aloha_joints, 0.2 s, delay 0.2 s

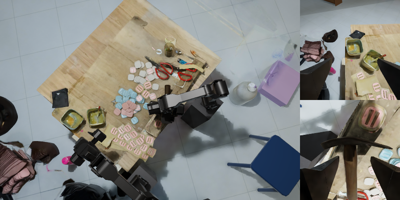R joints 55 90 71 -71 1 -71, 158 -92 104, 1 -1 -100, 81 59 0, 58. L joints 1 70 73 -43 0 1, 353 314 273, 77 1 -64, 0 -100 -2, 86. Camera 62 141 1491, 14 -15 -98, -75 -66 -1
[0.011, 1.214, 1.278, -0.755, 0.000, 0.021, 1.00, 0.955, 1.568, 1.233, -1.238, 0.009, -1.244, 0.67]

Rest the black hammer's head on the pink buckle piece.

[0.011, 1.214, 1.278, -0.755, 0.000, 0.021, 1.00, 0.921, 1.547, 1.212, -1.262, 0.009, -1.345, 0.67]
